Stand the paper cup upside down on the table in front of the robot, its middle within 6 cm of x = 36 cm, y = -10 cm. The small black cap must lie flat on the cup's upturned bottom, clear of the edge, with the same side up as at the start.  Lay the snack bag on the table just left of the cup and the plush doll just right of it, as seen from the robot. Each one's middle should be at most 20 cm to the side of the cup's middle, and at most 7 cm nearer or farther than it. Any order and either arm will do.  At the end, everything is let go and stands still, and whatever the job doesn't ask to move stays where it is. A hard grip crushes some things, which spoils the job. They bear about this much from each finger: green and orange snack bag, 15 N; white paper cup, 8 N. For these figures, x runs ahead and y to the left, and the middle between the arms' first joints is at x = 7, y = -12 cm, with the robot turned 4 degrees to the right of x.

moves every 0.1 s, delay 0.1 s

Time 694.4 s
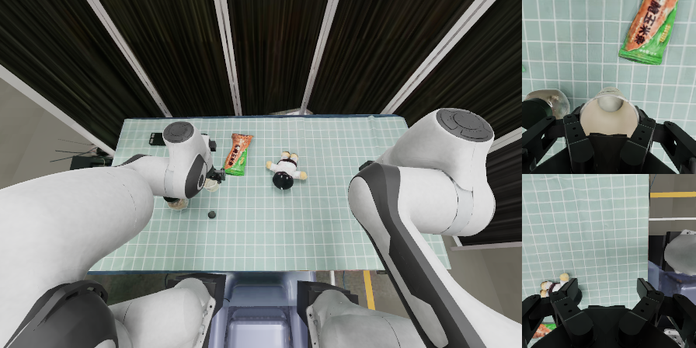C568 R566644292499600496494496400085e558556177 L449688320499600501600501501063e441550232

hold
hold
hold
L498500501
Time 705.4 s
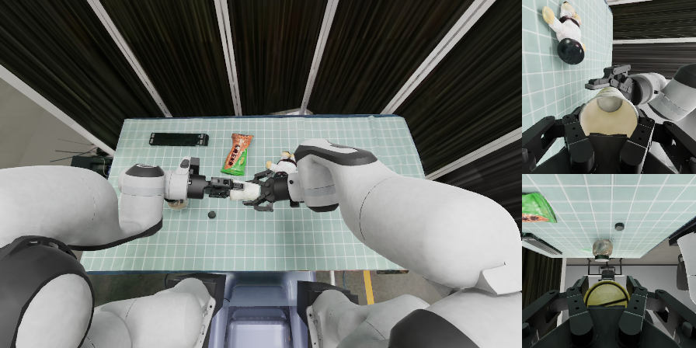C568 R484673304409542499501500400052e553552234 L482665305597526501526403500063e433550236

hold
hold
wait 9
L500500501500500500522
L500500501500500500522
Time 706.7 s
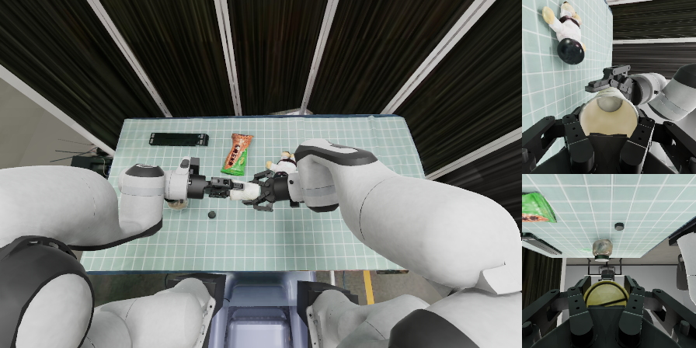C568 R484673304409542499501500400050e553552234 L482665305597526501526403500063e433550236

L500500501500500500522
L500500501500500500510
hold
hold
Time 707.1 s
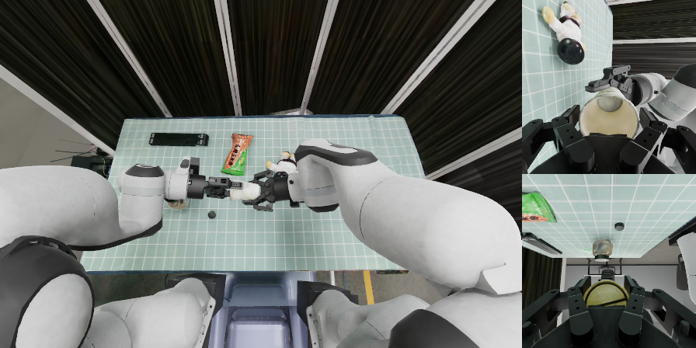C568 R484673304409542499501500400050e553552234 L482665305597526501526403500085e433550236

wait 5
L490497501
L480494501
L462490501
L447486501
L437485501501500502500
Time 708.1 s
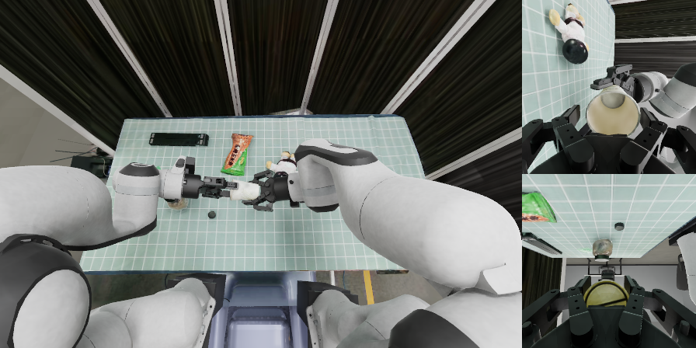C568 R484673304409542499501500400050e553552234 L476665305596528500528404500085e432550236

L432486502502501506500
R502505499500500492500 L438490501505506516500
R504509498500500484500 L445493501507509524500
R506514494499499472500 L451497502509512531500
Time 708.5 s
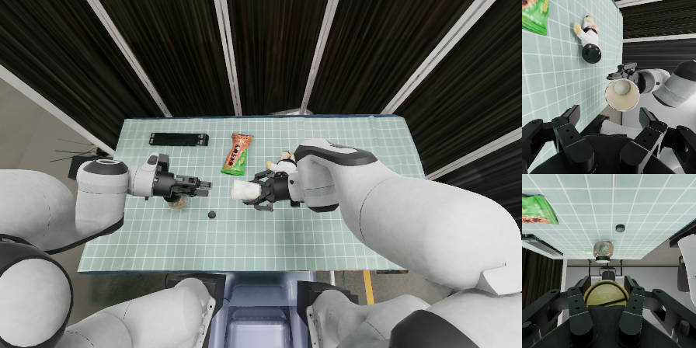C568 R485674305411545501499501400050e553552233 L456664304593538497538407497085e429550232

R506515488498498465500 L453500502511512534500
R507514486498498460500 L454503501512513535500
R507515486498498459500 L455505500512513535500
R510517486499499458500 L455508499511513535500
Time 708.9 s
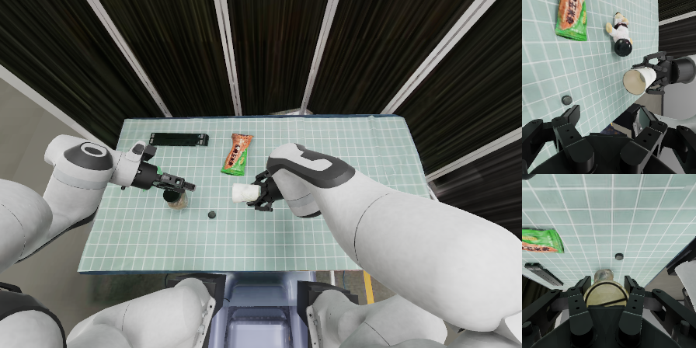C568 R488680304432574500500500400050e553550228 L439664305573568491566427481085e432549223

R512521486499499458500 L454509499511513535500
R513523487499499461500 L455511497511512534500
R511520490499500470500 L471509495508508523500
R512521491499500470500 L472509493507508522500
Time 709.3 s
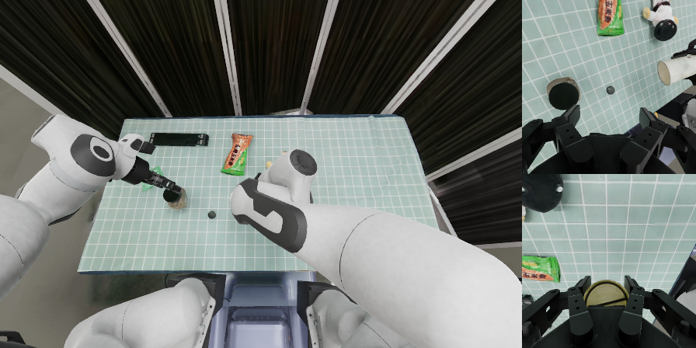C568 R490684301467594500501500400050e552550224 L424666306541591492584459465085e436549215

R511519495499500477500 L483508491504506514500
R513523495498500472500 L479508492505506517500
R515527496498500465500 L476509493505507518500
R515530497498501459500 L475509493506507519500
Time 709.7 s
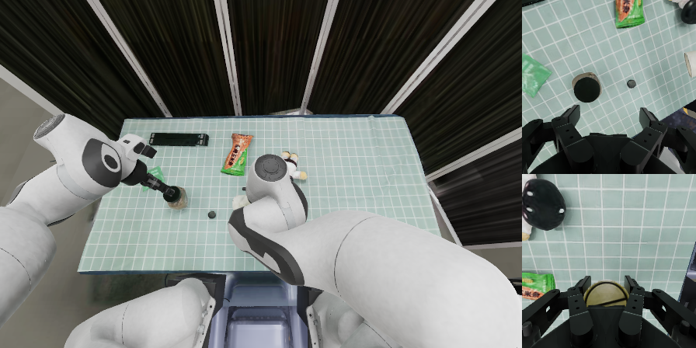C568 R494686298493600502502502400050e550550225 L416668306523597495587477457085e439549211

R511531500498501456500 L477508493505506518500
R508533502498501456500 L483507492504505514500
R507535504498500455500 L487506492504504511500
R506536507499500460500 L493505492502502507500
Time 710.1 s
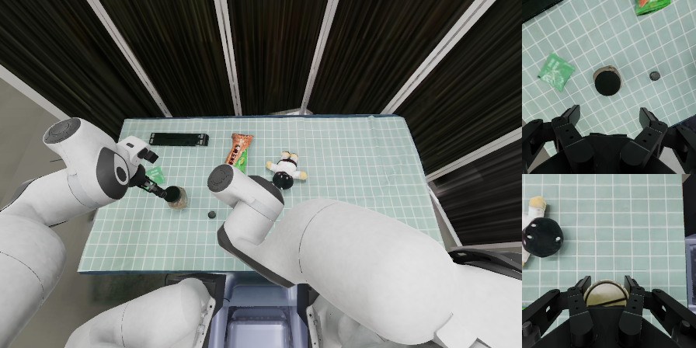C568 R499691294533594500501500400050e543553231 L409669306505600498587495451085e442549209

R505536509500500464500 L497504492501501504500
R503536512501500475500 L500504492
R502535513501500484500 L501504493
R502530514502499491500 L501504494
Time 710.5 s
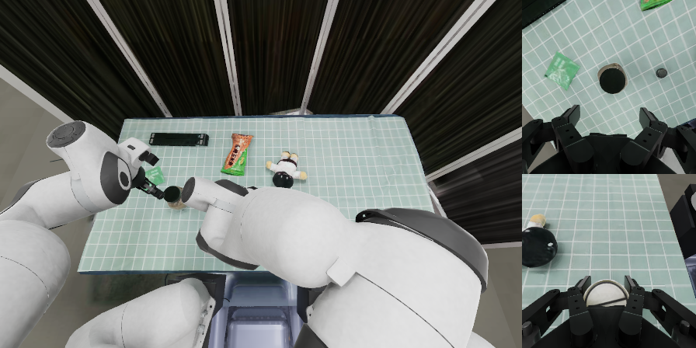C568 R500699292559581499500498400050e529561241 L407669306501600500586499449085e443550208

R504523513502499493500 L501504494
R504515513503499495500 L501503494
R503510512503499495500 L501502495
R503508512503499496500 L500501497
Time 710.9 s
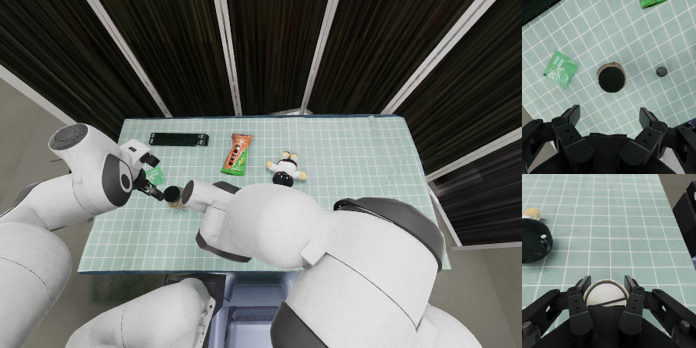C568 R500704293562579498500497400050e525565245 L407670305500600499586499449085e443550207

R503508512503499496500 L500500499
R503508512503499496500
R504508512503499496500
R503508510502499496500
